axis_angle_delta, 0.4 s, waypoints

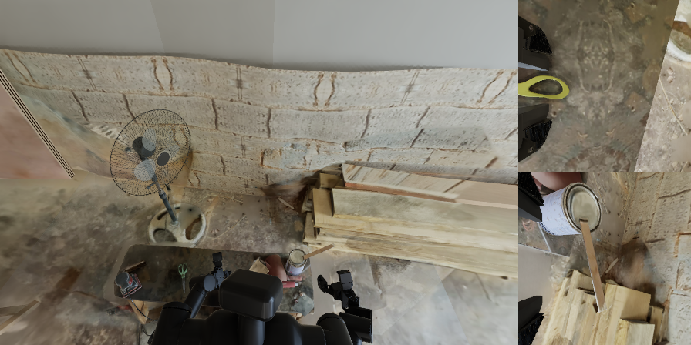R 375 -344 217, 79 20 -58, 25 -97 2, 82. L 403 226 12, 40 11 -91, 27 -96 0, 40. Camera -101 -29 1443, 68 4 -73, 6 -100 0

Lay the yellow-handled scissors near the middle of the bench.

left position: 0.1 0.3 0.9; rotation: 0.68 -0.45 0.58 0.4; gripper: 4.3
